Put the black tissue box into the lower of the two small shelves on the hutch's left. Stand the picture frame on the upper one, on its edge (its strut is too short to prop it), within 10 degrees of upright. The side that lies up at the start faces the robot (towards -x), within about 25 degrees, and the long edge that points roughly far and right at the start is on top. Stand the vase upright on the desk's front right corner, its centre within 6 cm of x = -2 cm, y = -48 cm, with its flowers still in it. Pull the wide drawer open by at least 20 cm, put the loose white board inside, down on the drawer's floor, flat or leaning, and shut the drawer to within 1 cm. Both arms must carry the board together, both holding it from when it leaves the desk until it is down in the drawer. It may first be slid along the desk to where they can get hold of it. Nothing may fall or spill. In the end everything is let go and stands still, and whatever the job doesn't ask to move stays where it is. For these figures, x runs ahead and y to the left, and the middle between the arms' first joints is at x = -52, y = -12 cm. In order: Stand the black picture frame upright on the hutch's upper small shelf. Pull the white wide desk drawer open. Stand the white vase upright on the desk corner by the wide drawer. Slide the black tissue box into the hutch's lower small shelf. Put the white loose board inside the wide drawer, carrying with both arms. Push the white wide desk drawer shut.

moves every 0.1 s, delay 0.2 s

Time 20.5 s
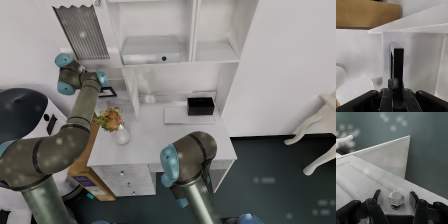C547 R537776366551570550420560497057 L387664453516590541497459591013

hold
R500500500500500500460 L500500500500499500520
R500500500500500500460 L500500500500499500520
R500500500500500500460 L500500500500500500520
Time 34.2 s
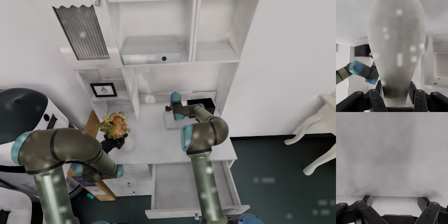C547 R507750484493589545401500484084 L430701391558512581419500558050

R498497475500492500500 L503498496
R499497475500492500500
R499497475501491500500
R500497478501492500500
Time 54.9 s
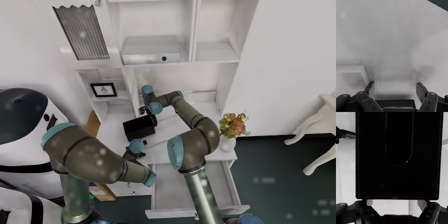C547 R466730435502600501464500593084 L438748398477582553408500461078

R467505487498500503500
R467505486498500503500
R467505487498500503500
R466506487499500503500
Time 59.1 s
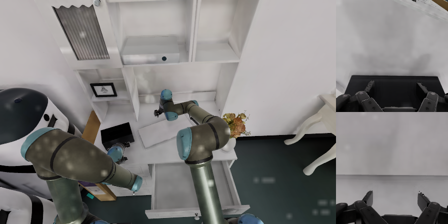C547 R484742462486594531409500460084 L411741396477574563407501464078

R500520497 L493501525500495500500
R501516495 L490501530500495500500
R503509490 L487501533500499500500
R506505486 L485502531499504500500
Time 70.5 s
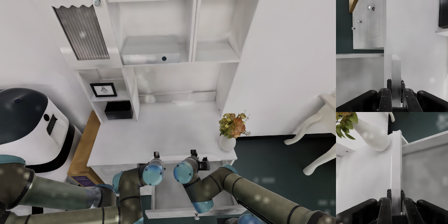C547 R540712347532578554504556417016 L484712345498583556497444583016

R515523487 L515523487
R513529495501500500490 L513530494501500500490
R511536504504500500490 L512538503503500499490
R510539507505500500490 L511539507505500499490
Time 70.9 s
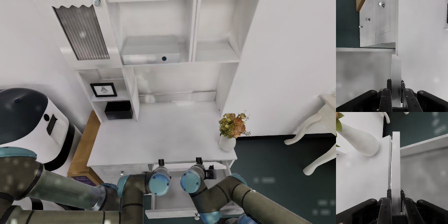C547 R546720341532579552503554416016 L490719338498584554497446584016

R507540513506500500490 L508540513506500499490
R505539516506500500490 L506538516507500500490
R502538520508500500490 L503537521508500500490
R501537522508500500490 L502536523509500500490
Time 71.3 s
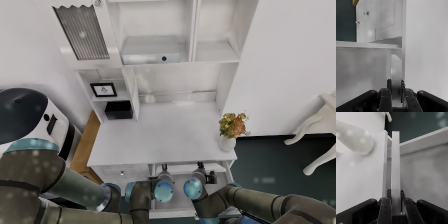C547 R549734345532575558503560420016 L493734342498580560497440580016

R500537523509500500490 L501536524509500499490
R500538523509500500490 L501536524509500499490
R500535521508500500490 L501533521508500499490
R500531519507500500490 L501529519508500500490
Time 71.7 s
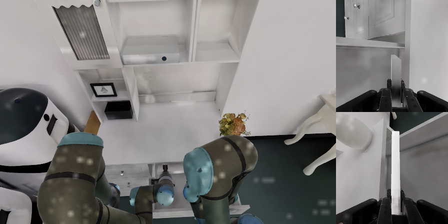C547 R549748353532568566503569427016 L493748351497573568497432573016

R500522510505500500490 L501521510506500500490
R500516502504500500490 L501516502504500500490
R501511496 L502511496
R500510496 L501510496
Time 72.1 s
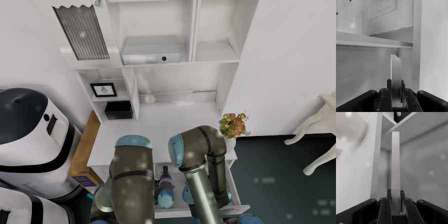C547 R548758357532564570502573432016 L492758355497568573498427568016

R500506497 L501505498
R500503499 L501502499
hold
hold
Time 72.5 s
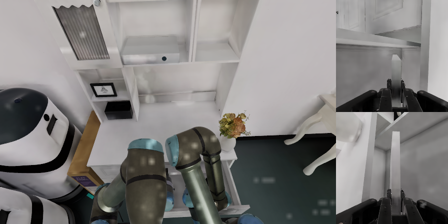C547 R548760356531563571502574433016 L493760354497567574498426567016

hold
hold
R500505506499500500537 L501504506500500499536
R500510511498500500537 L501509512499500499536
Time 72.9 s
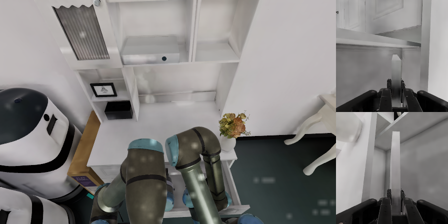C547 R549761356532563571502574433016 L493760354497567574498426567016

R499521515495500500536 L500520515495500500536
R500526514492500500528 L499527514492500501527
R500532509489500500515 L499533509488500500514
R500534504487500500500 L499535505487500500500
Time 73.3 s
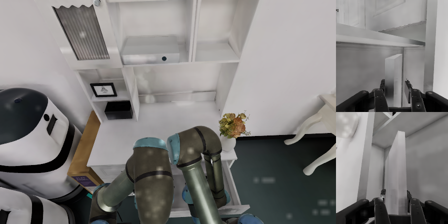C547 R548767360532567567503570429050 L493766358497571570497430571050

R500530499487500500500 L499531498486500500500
R501526495487500500500 L499527495487500500500
R500514489490500500500 L499516489489500500500
R500507485491500500500 L499509485491500500500
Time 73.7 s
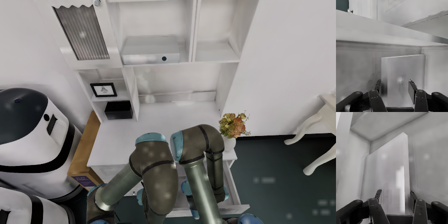C547 R548779360532577555503557418053 L493778358498582557497443582052

R500501483495500500500 L500502482495500500500
R500500484 L500500483
R500492485 L500491485
R500484486 L500482487
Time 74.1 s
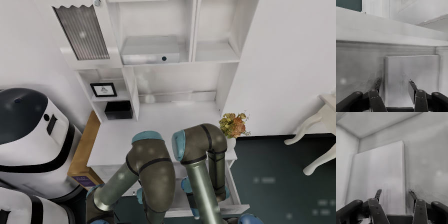C547 R548780355532581549503550414053 L493780352498586550497450586052

R500469489 L500465489
R500460491 L500454491
R500450495 L499441496
R500447498 L499437499
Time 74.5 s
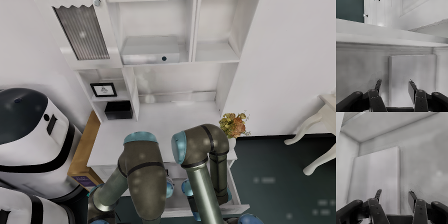C547 R549771350532581548503550413053 L493770348498586550497450586052

R497449497499503502500 L490437502499499499500
R494455493499505504500 L482441504498497499500
R489465487498509508500 L466448507497495498500
R487470484497511510500 L457453509496494498500
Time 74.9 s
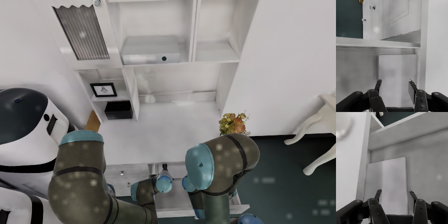C547 R547752348532583545498549413053 L488745348498587549495451587052

R482476479496515514500 L444459510496493497500
R479479476495516516500 L439462511495492497500
R475484472495519518500 L435463512495491497500
R474486470494521519500 L435462512495491497500
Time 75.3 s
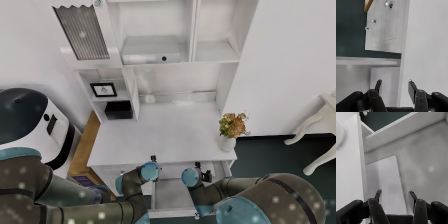C547 R542744341525590536477542412053 L471731351497589545486455588052

R473489467494523519500 L440464511496492497500
R474490466494523519500 L445467510496492497500
R475494464495524517500 L459476507497494498500
R475497463495524515500 L471483505498496499500
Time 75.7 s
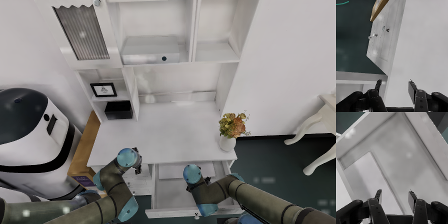C547 R533740329511597523445525420053 L449718354496592539475461589052

R477503459495525511500 L487493502
R478505457495526508500 L494497501
R481509456495526505500
R483511457496526504500
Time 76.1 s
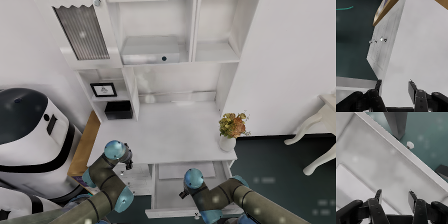C547 R524740314501599514419510442053 L441714355495593537472463588052

R484513457496525503500
R484514457496525503500
R484513459496524502500
R485512461496523502500
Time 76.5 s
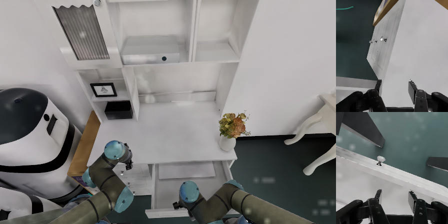C547 R518744298501600508404503471053 L441714355495593537472463588052

R489509470497517502500
R491506479498512502500
R496503490499506501500
R498501496
